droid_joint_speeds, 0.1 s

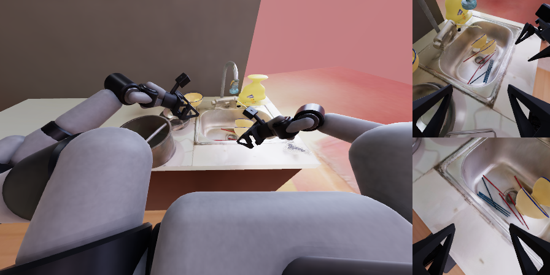R joints -20 79 -24 -148 71 48 6, 434 -117 81, 45 46 -77, 72 -70 0, 89. L joints -15 69 3 -139 58 47 -36, 501 120 184, 38 -72 -57, -88 -47 0, 89. Torso joints 628. Base. Camera 63 60 459, 69 0 -72, 0 -100 0

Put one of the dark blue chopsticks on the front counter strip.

[0.00, 0.00, 0.00, 0.00, 0.00, 0.00, 0.00, 0.01, 0.00, 0.00, 0.00, 0.00, 0.00, 0.00, 0.00, 0.01, 0.000, 0.048, 0.011, 0.01]
